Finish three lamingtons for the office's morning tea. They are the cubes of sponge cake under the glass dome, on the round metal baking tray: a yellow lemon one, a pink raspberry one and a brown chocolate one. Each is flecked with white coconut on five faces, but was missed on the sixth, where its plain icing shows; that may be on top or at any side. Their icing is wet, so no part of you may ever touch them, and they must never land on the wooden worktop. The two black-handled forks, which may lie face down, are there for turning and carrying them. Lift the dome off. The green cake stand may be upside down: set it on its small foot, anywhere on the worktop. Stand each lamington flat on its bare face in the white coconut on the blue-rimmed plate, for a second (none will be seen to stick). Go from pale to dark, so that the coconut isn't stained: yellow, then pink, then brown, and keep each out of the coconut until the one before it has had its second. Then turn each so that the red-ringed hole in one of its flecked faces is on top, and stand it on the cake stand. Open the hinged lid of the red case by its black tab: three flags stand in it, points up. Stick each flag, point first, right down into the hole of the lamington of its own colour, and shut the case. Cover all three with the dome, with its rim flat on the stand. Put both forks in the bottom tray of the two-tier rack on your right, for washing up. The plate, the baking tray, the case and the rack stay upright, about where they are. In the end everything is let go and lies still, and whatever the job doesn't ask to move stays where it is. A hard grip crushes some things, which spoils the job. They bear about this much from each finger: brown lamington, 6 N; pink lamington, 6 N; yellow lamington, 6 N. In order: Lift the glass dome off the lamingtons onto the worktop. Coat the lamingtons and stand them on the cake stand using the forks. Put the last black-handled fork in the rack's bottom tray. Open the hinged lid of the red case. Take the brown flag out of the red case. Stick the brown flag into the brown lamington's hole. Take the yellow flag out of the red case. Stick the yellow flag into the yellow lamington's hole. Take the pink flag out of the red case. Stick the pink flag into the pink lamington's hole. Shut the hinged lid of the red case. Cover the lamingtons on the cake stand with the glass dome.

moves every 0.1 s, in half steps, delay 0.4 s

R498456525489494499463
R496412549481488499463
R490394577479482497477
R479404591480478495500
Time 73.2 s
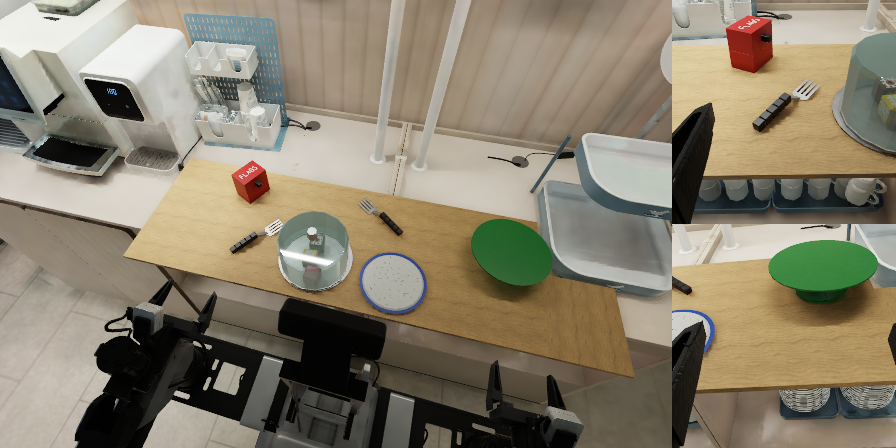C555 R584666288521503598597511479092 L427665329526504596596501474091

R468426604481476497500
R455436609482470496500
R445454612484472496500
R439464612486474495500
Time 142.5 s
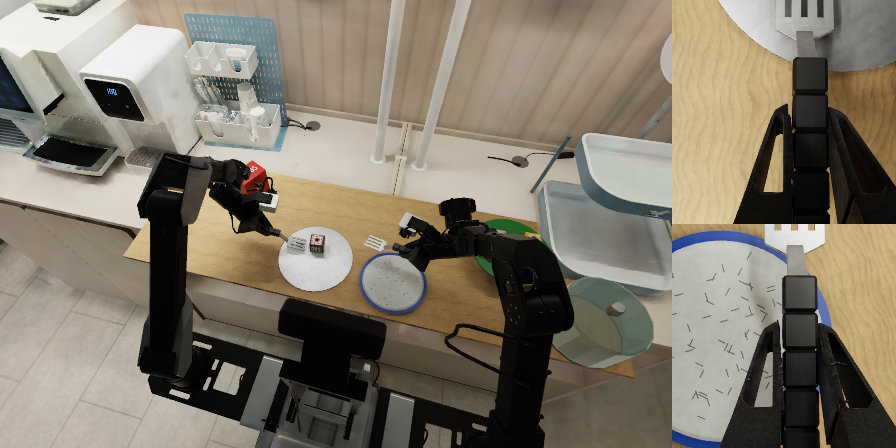C555 R540696368446577535547493588016 L455701385548587494489500401016

R464506512502486501490
R473504507501490502490
R484502502
R491502498
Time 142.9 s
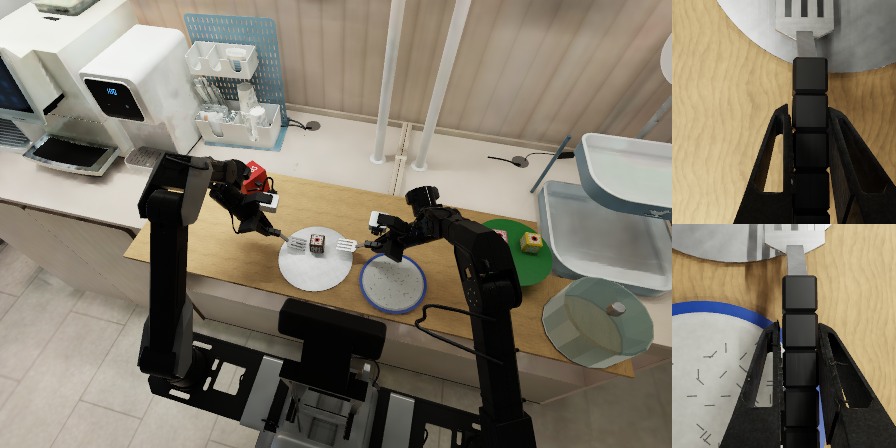C555 R524701374439576522524491597016 L456701385548587494489499401016

R493500496
R493498498
R493500496
R493500496
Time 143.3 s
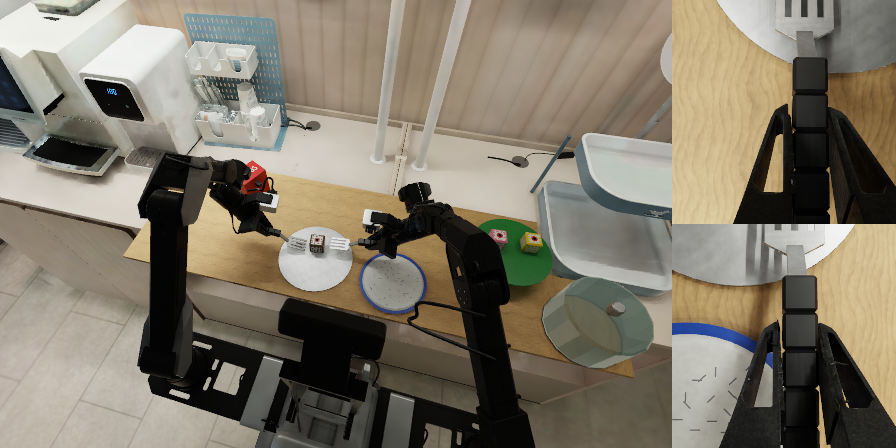C555 R521701376438576520519490598016 L456701385548587494489499401016

R495500497
hold
hold
hold
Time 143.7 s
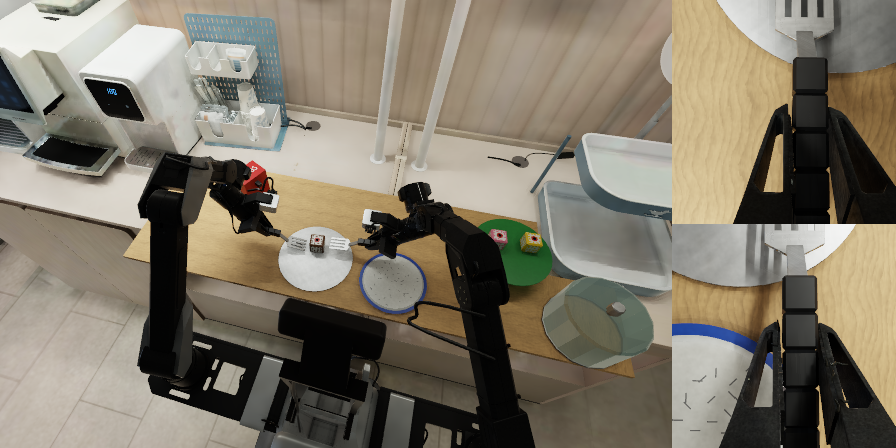C555 R521701376438576520519490598016 L456701385548587494489499401016

R492502502499500498490 L508508500
R485502504 L516514500
R478500504 L516514500
R480500503 L512510497
R483496505 L505506497
R485492504 L501502498
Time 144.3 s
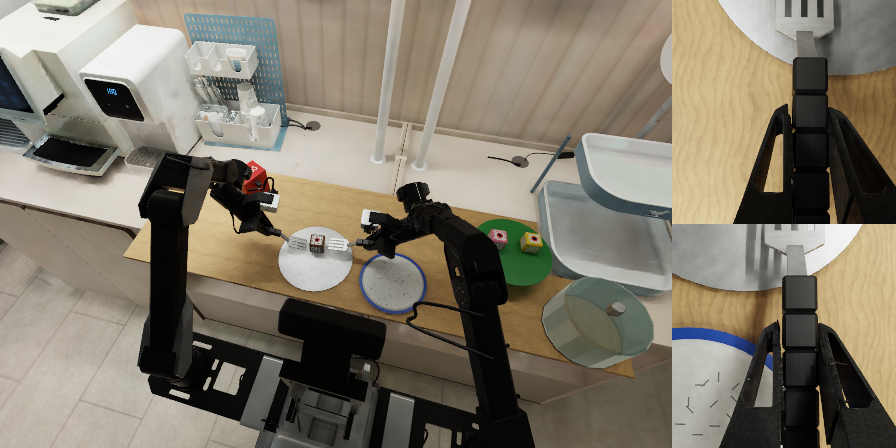C555 R519701376437576519518491598016 L457701386548587495490500401016

R480488503
R478488504
R476490502
R478492502
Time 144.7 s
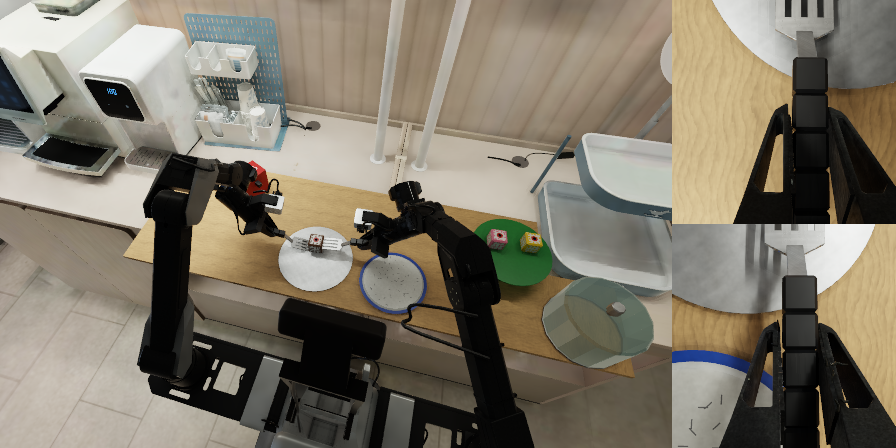C555 R516701376437576518518491598016 L458702386548588495489500401016

R478494504
R478498504
R478500504
R478500502
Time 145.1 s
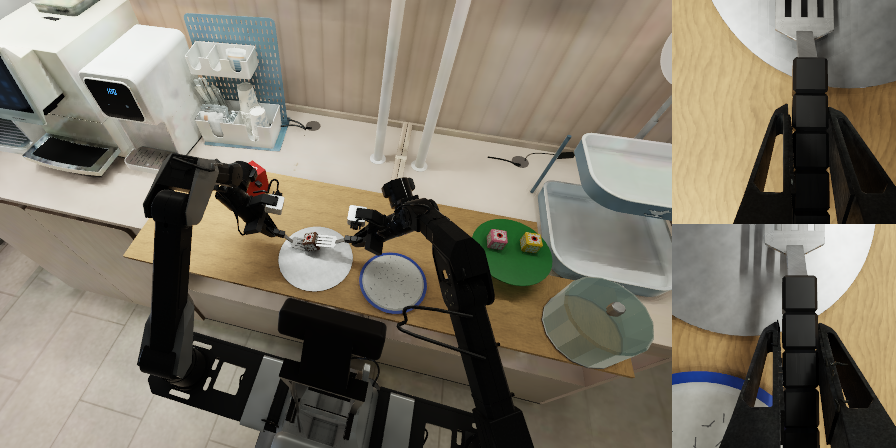C555 R511698377437576519518491598016 L458703386548588495489500401016

R490496503
R502492501
R537498498
R564500497
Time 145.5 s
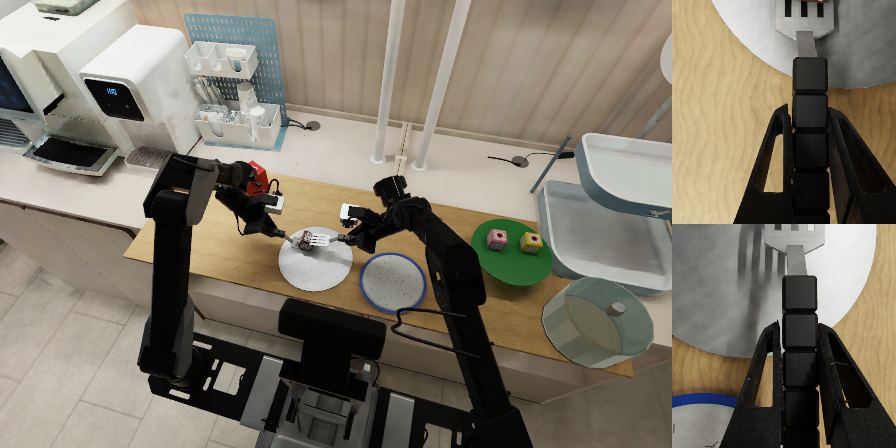C555 R507697377437576518518491598016 L458703386548588495489500401016

R560524499
R540540504
R506542500
R485532500
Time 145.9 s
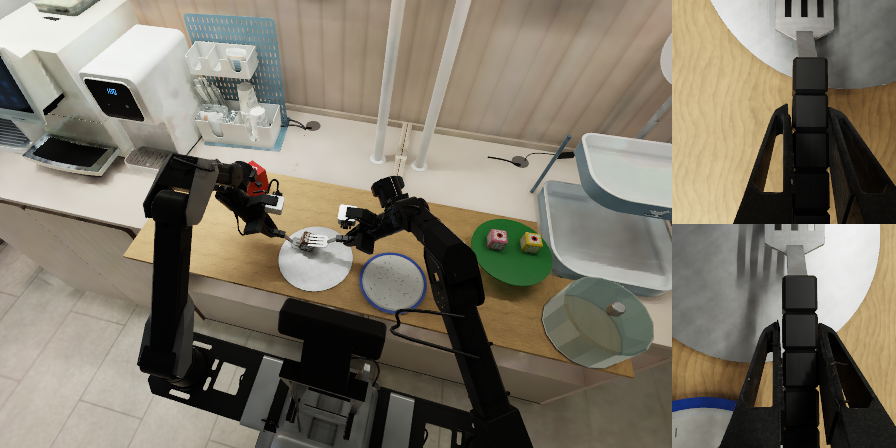C555 R508698376438576518516490598016 L458703386548587495489500401016

R474514505
R469504502
R471498506
R474500505
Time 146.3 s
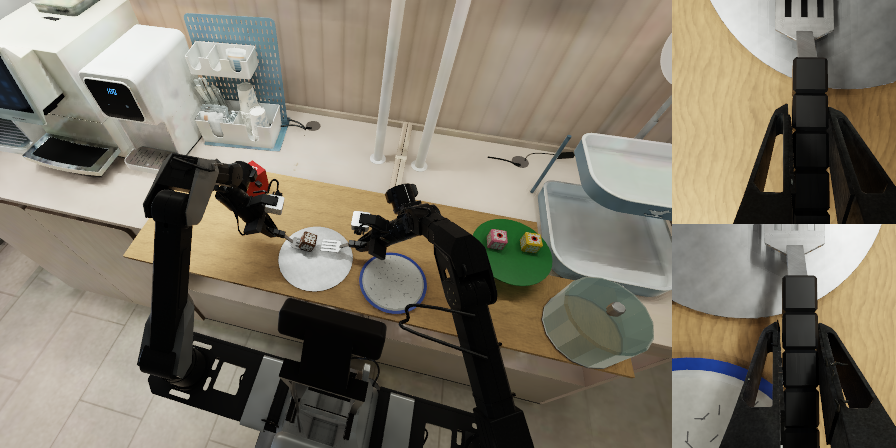C555 R515704376438576518518491598016 L458703386548587495489500401016

R485502504 L496510501499500488490
R490500503 L492518500498500476490
R494496502 L484524502497498472490
R494494502 L482524503495498472490
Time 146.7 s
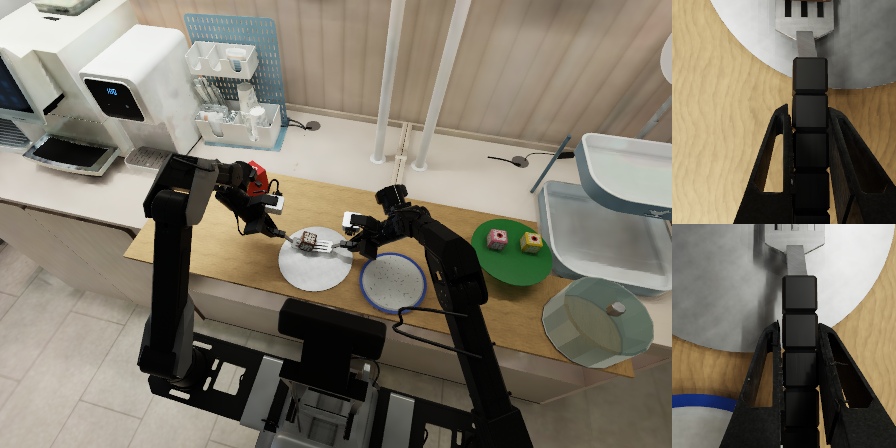C555 R509705377437576518518491598016 L458703386548587495489500401016

R496488501 L486516504497498474490
R499482502 L490510503498498476490
R511472501 L492494502499500480490
R521464501 L494484502498500484490
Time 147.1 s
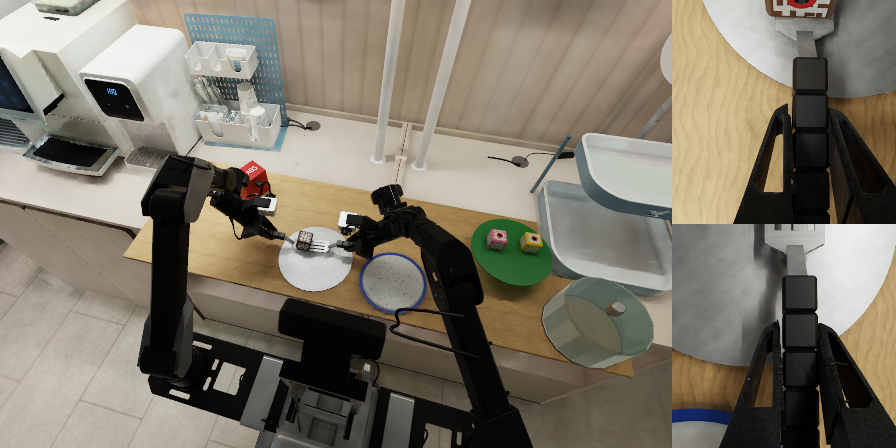C555 R507705377438576518518491598016 L458705385562578493488500401016

R528464503 L494480502497498488490
R533460508 L496478507501498489490
R529470507 L497482505502500491490
R522478504 L497486505500500494490
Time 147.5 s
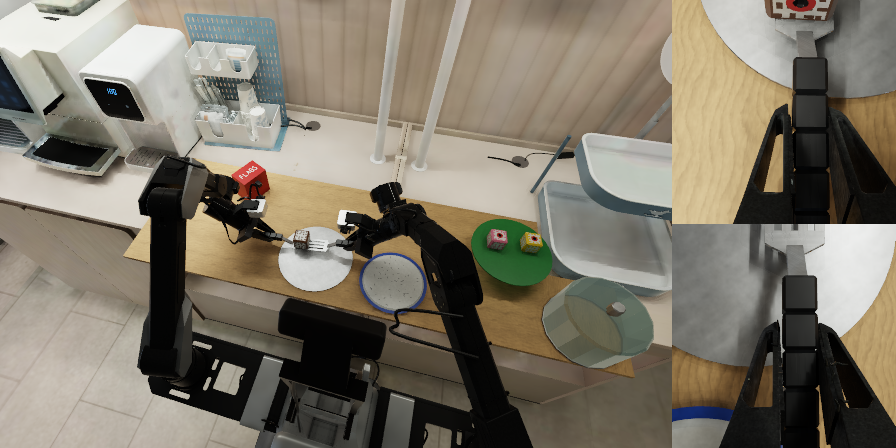C555 R506703376438577517517492598016 L457706385573567491488500401016

R511486503 L499492504
R507490504 L499496504
R505490503 L499498504
R505490505 L499498504
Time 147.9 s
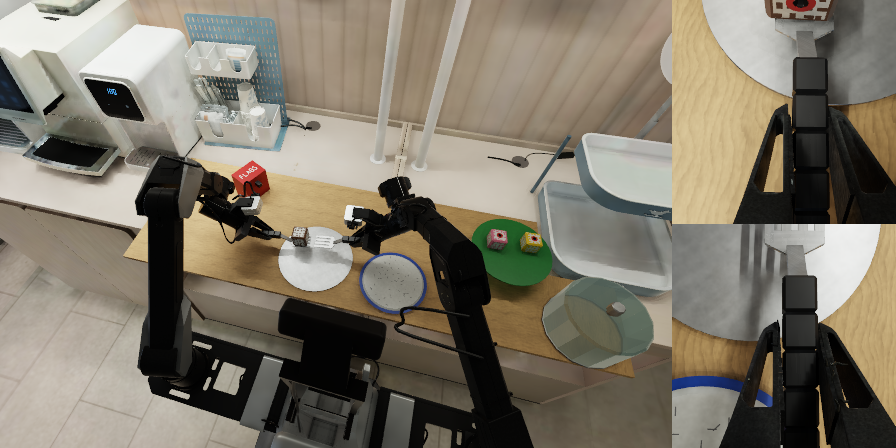C555 R511698376438577518517492598016 L456703385578562490488499401016

R505492503 L499498504
R505494503 L499498502
R505494503
R505496503
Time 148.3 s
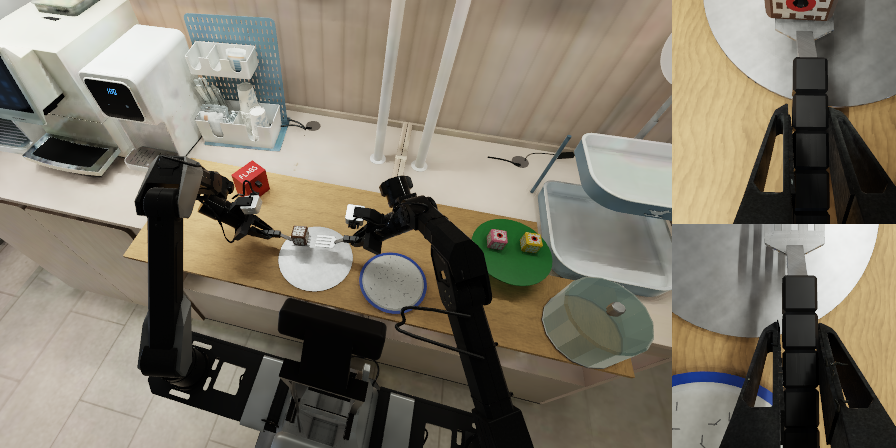C555 R511697376438577517517492598016 L456703385578562490488499401016

hold
hold
hold
hold
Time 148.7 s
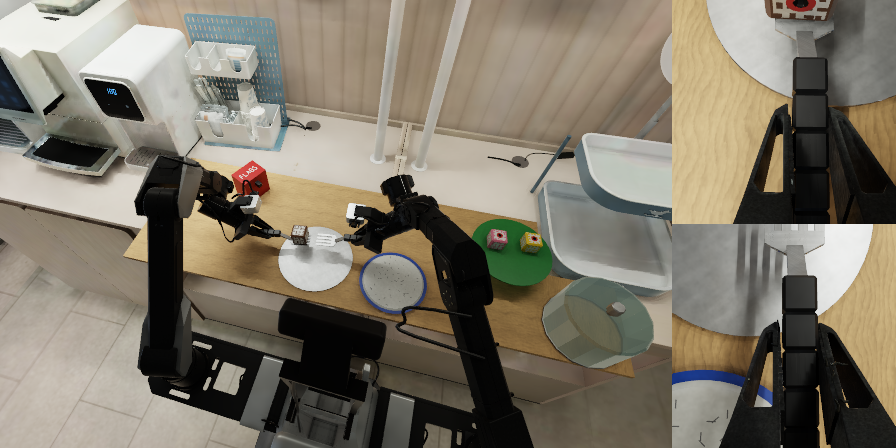C555 R512696376438576518518491598016 L456703385578561490488499401016

R534494481499500496490
R567488463496502493490
R589484455494504491490 L513500494
R591488455494504491490 L528500488
R588496451492504492490 L548500477501504502490
R588502450492504492490 L563500464501508502490
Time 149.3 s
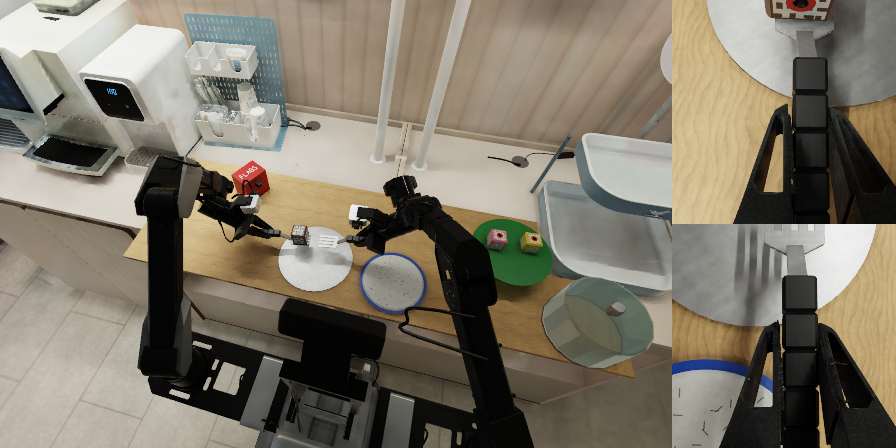C555 R515696374439577517517491598016 L456703385578561490488499401016

R590506449492504492490 L583502455501508502490
R588508450492504492490 L594502448501508504490
R588512450492504492490 L602504442501510504490
R588516450492504492490 L601504444501510504490
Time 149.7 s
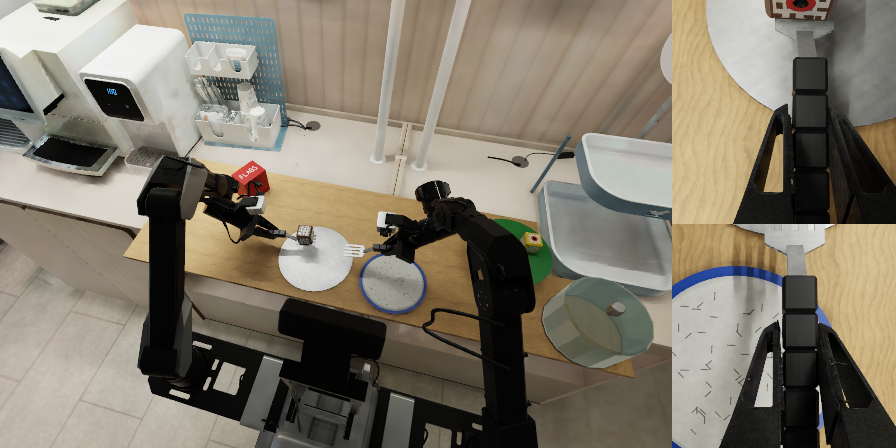C555 R532693365443581516518494598016 L462702384578562491489500401016

R588520450492506492490 L600504446503510503490
R586522450492506492490 L600504446503510503490
R584526451492504492490 L599504444503510503490
R584528451492504492490 L600504446503510503490
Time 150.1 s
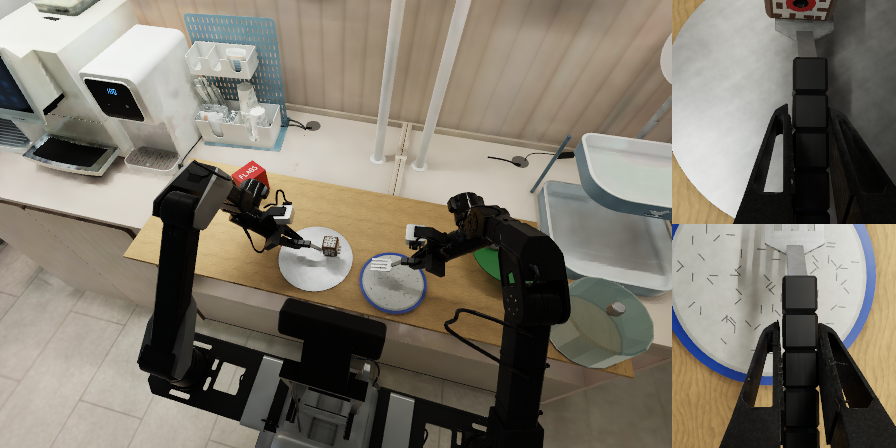C555 R549694356447584513519497598016 L480703375577563488485500401016

R552520470495502495490 L583502455502508501490
R517508487 L569504463502506501490
L555504475502504501490
L547502481502504501490
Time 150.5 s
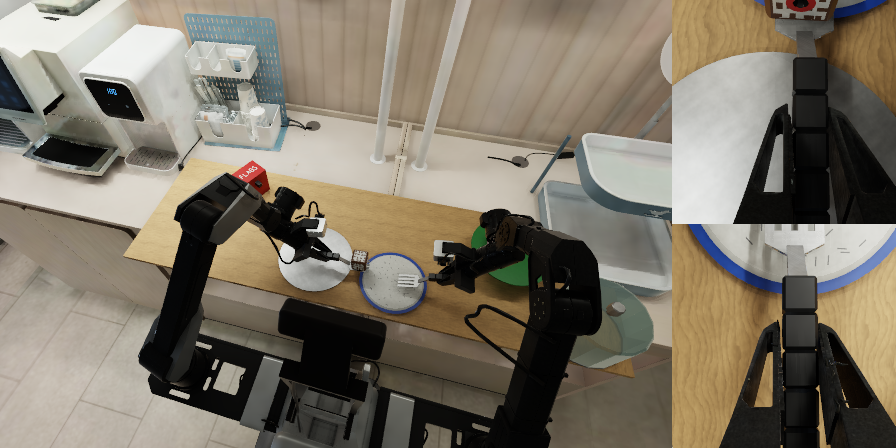C555 R566698347452587510521500598016 L499703366575564484480499402016

L528506490505502509490
L515512496506502515490
L510504497506500523490
L510498499507500527490
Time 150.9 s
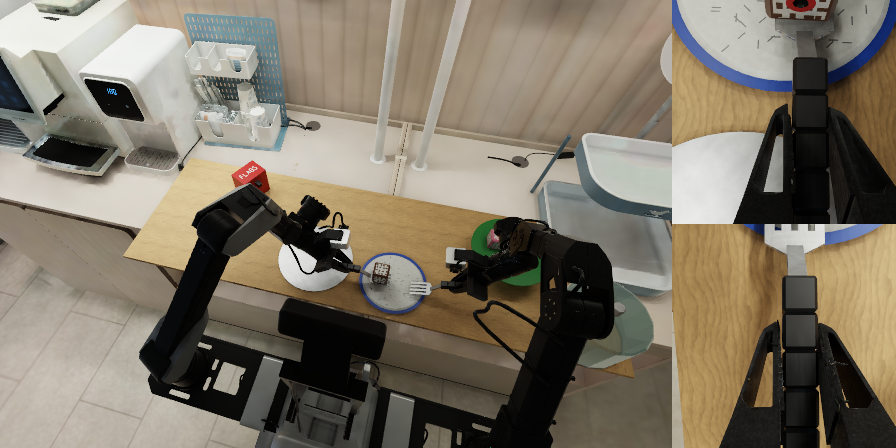C555 R572700344454588509523502597016 L511704359573565481477499403016

L518484497510502528490
L518478499512502530490
L520478497510502530490
L520480497508502529490
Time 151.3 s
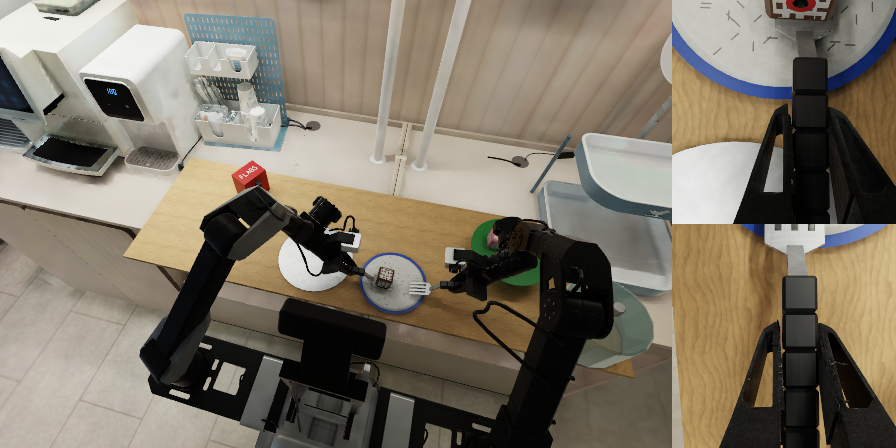C555 R571700344454588509522502597016 L513706358564575483477497403016

L508490500504502515490
L498500501
L483504505
L473502507
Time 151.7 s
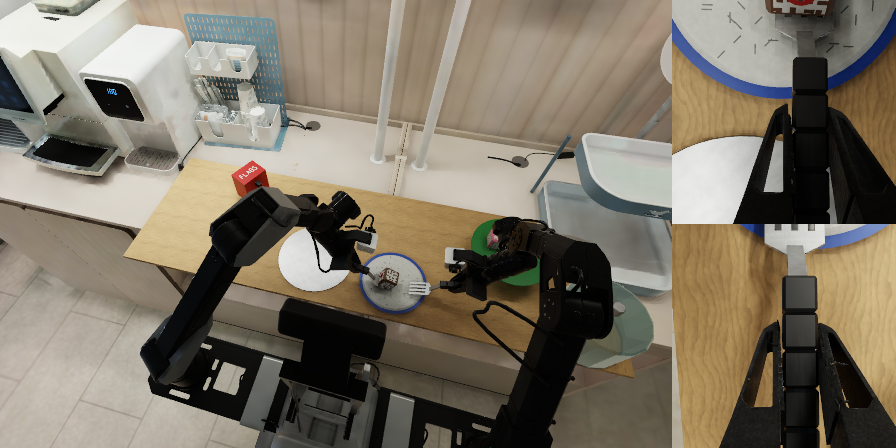C555 R571700344454588509522501597016 L516701357547587487477498403016

R496500501 L467502509
R492500502 L467504507501498498490
R488500503 L467504507501498496490
R488500503 L467502507499500496490
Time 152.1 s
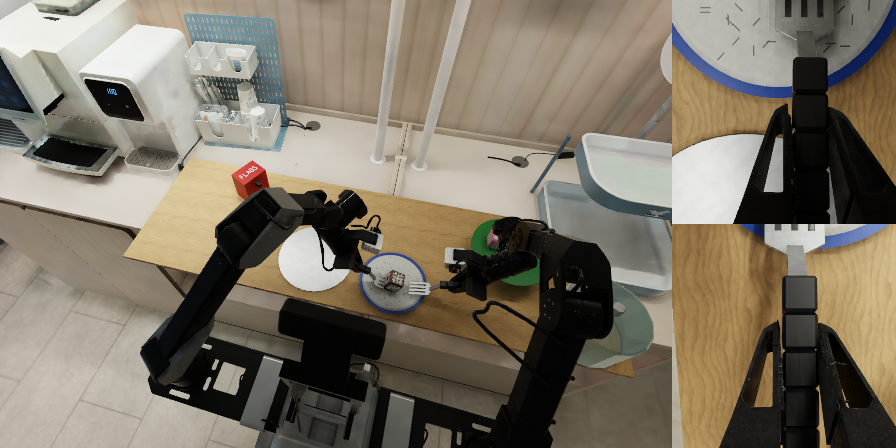C555 R571700344454588509522501597016 L515700357543589488475499403016

R488502503 L469496508497500490490
R490500503 L469490508498498484490
R488500501 L475490507498498484490
R488502501 L486490504497500488490
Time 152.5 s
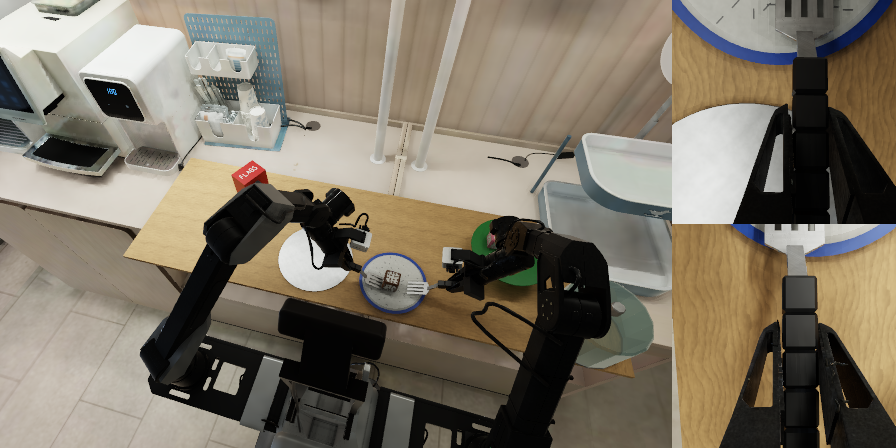C555 R570700345454588509522501598016 L509700359545588488475499403016

R492502502 L495494503497502490490
R498500501 L497496503498502492490
L495498503
L496500501
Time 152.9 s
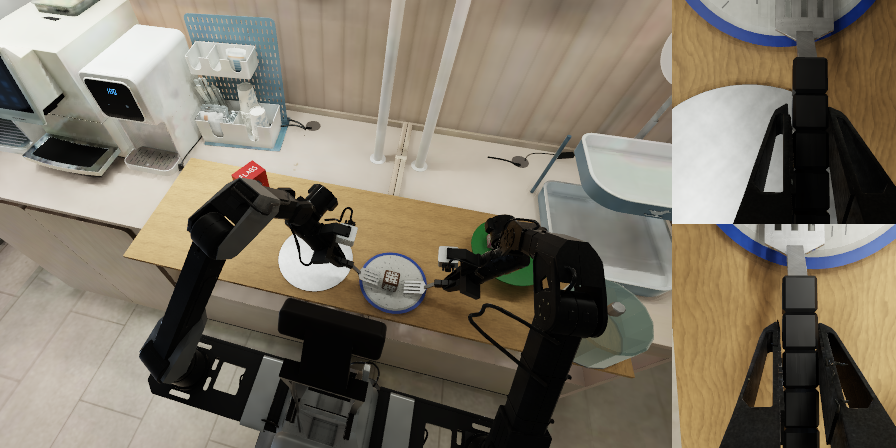C555 R567700345454588509522501598016 L505698360554583485475499403016

hold
hold
hold
hold
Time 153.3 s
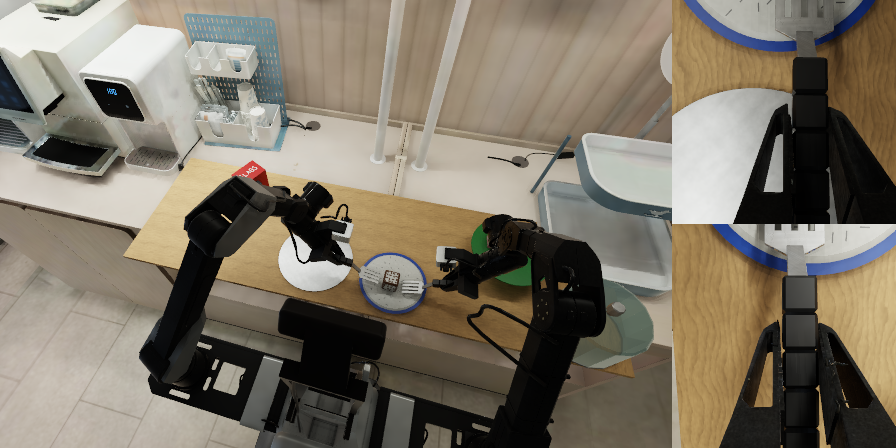C555 R567700345454588509521501598016 L505697361558580483474499404016

hold
hold
hold
hold
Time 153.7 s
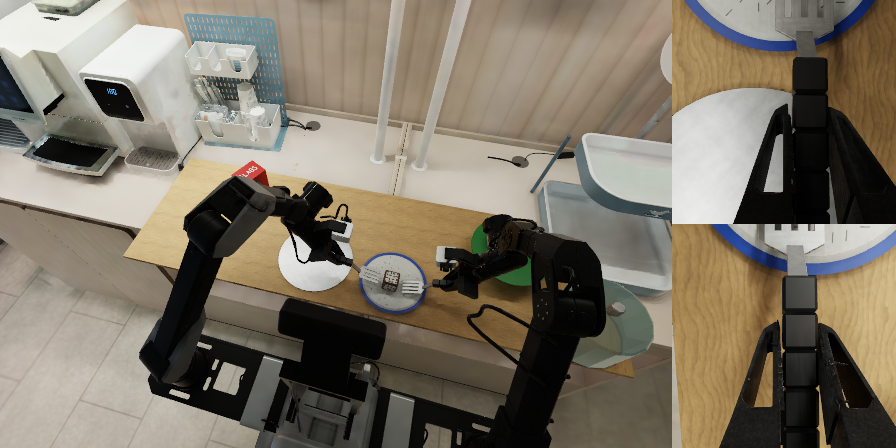C555 R567700345454588509522501598016 L504697361558580483474499404016

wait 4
R495504495500506500490 L505500505501504498490
R489506490500510500490 L511500510499510498490
R486506487500510500490 L513502511498512499490
R484506488502510499490 L517502516499512498490
R488504493502506499490 L519500507499506498490
R489504497 L521500501
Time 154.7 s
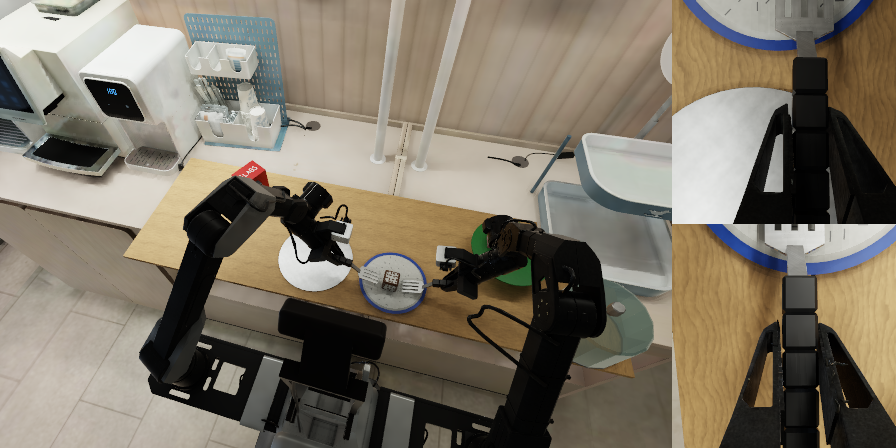C555 R567701345454588510525502597016 L505697361557580483472500404016

R494502502 L521496494
R496502501 L523492492
L523490492
L521488492
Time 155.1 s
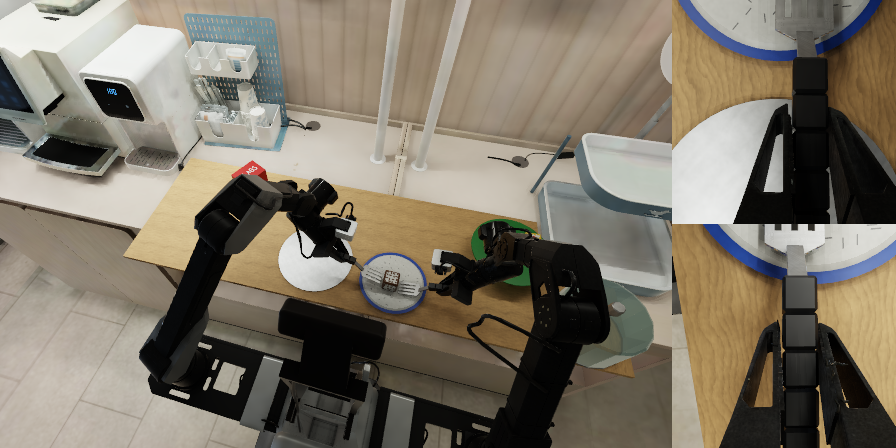C555 R564702343455588513531502595016 L507697363557580480466500406016

L523488492
L524490489
L526494489
L525500491
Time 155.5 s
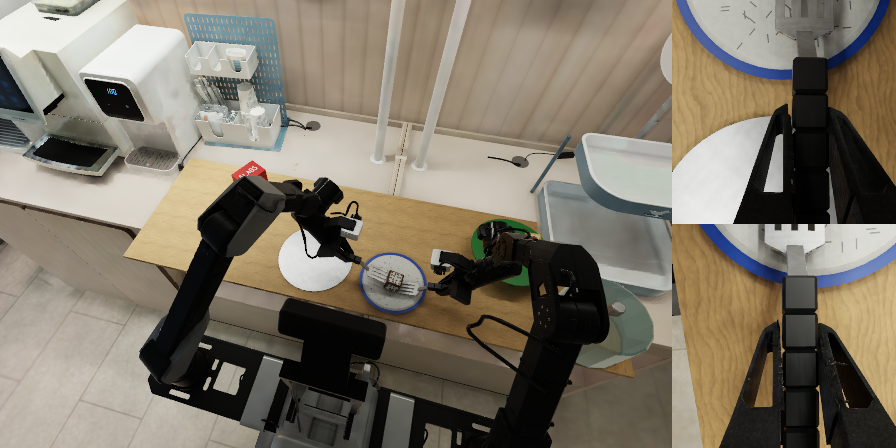C555 R564702343455588514531502595016 L511695362557579479466500406016

L525500491
L523500492
L511496495
L500494500
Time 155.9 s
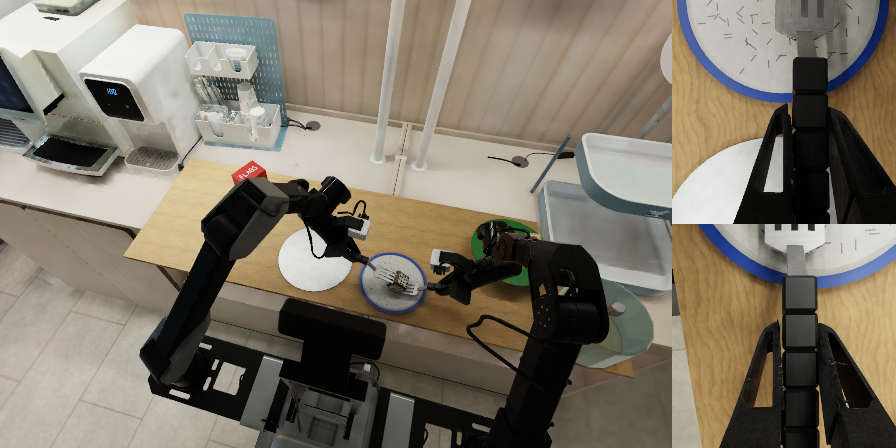C555 R564702344455588514531501595016 L515693360558579479466500406016

L470498510
L447500520
L449522520
L470546510
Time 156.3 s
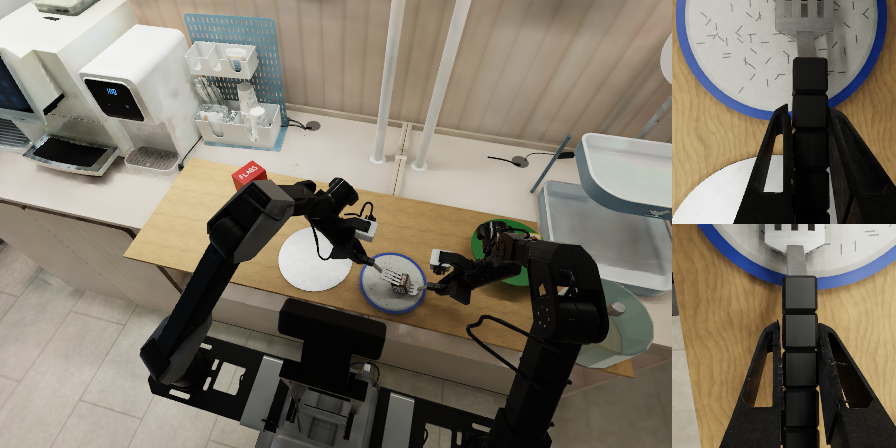C555 R564702344455588514531501595016 L518693359557579479466500406016

L497548497
L515540488
L525520487
L529508486
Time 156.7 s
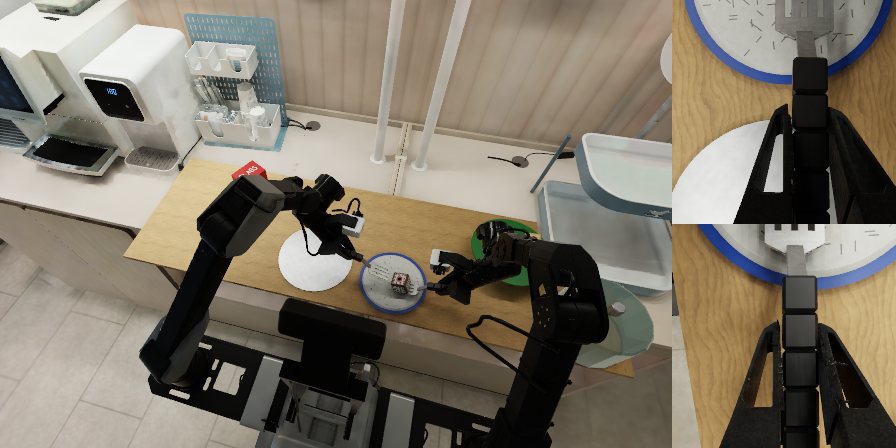C555 R564702344455588514531501595016 L511695363558579481467501406016

L528502488
L531500492
R503508497503500512490 L521500494
R507518496508500523490 L514502496
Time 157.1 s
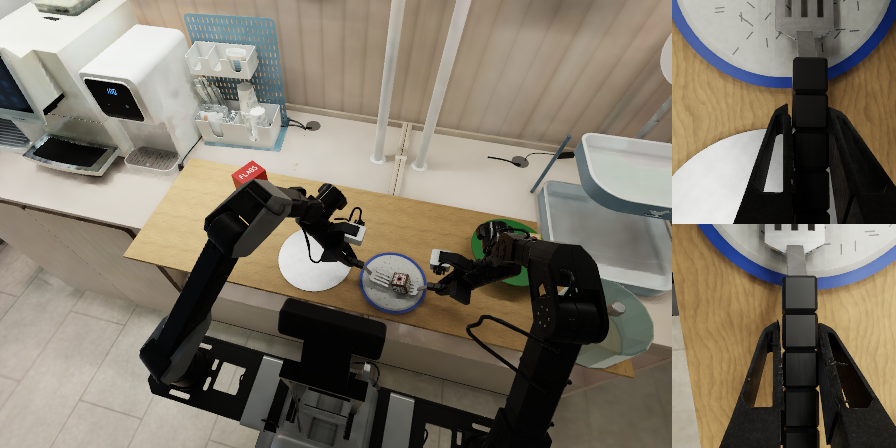C555 R564702344455588514531501595016 L513701361557579479466499406016

R514522496510502528490 L510498497
R518520499510504528490 L510496499
R515512500509502527490 L508490500
R513506501509502525490 L504484499
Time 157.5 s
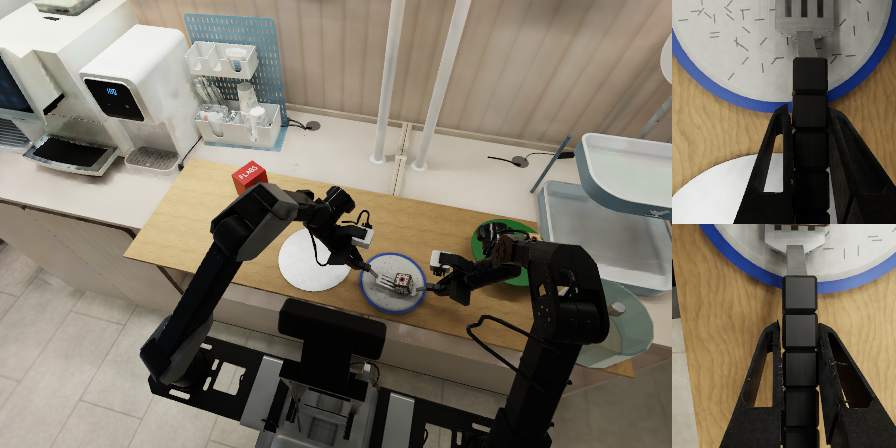C555 R563703343451586515530501596016 L516701359557579479466499406016

R509492504508502521490 L492474502
R509482504507504517490 L483464507
R507478502504502515490 L480462511
R505476505506502513490 L479466514
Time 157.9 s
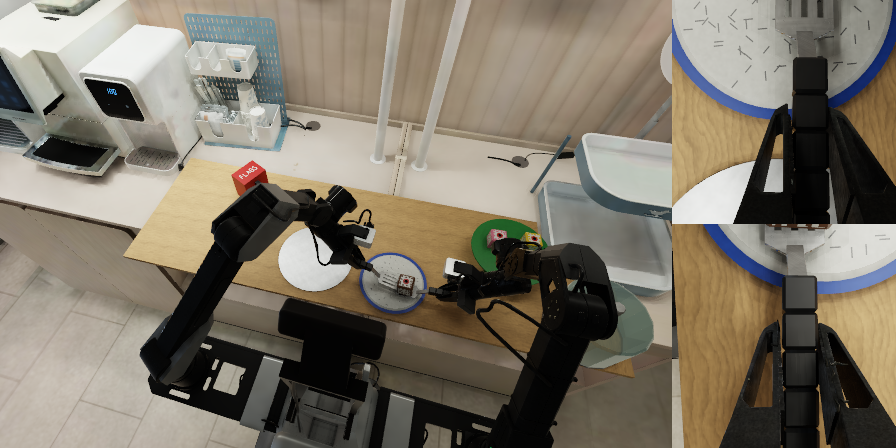C555 R565706342436574519529501596016 L518700359557579479466500406016

R506480507505502509490 L484476509
R506484507506502507490 L489482505
R506488507505502505490 L495490503
R506490507 L499494502
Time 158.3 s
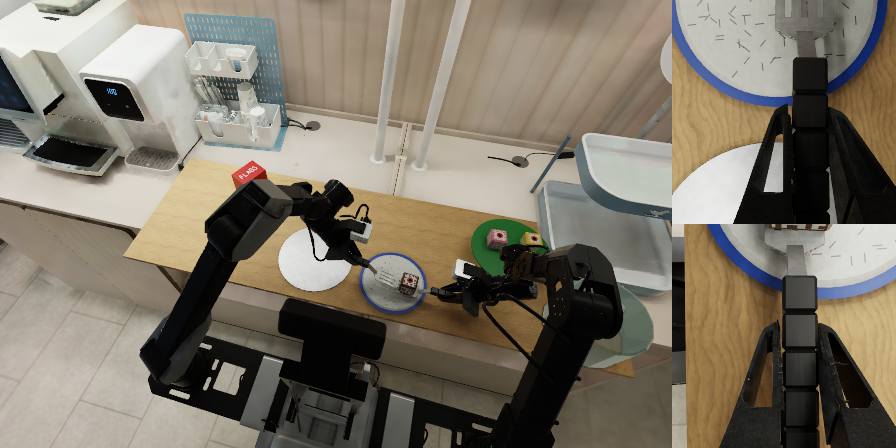C555 R565704341428566521530502596016 L514695359556580479466499406016

R505492505 L501496502
R506492507 L502496501
R503492505 L502496501
R503492505
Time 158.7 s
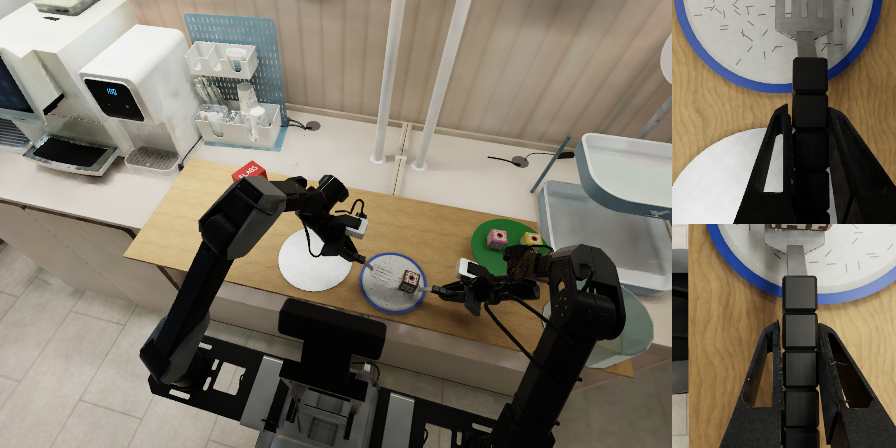C555 R565703342426564522530502595016 L512692360557580479466499406016

R503494505
R503496503
hold
hold
